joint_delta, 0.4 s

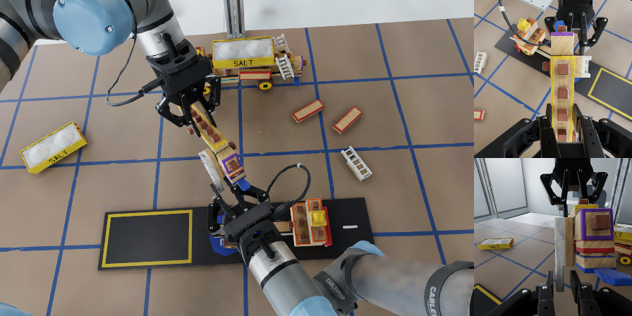R joints 125 -66 142 -240 -95 1, 396 34 204, 83 47 -30, 50 -87 1, 26. L joints -100 -113 -73 -106 72 -218, 510 63 258, -40 -25 -88, -51 86 -1, 32. Camera 197 -27 807, 40 4 -92, -3 -100 -6

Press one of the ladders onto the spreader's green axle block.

R505477528496497501499 L500500500500500500469
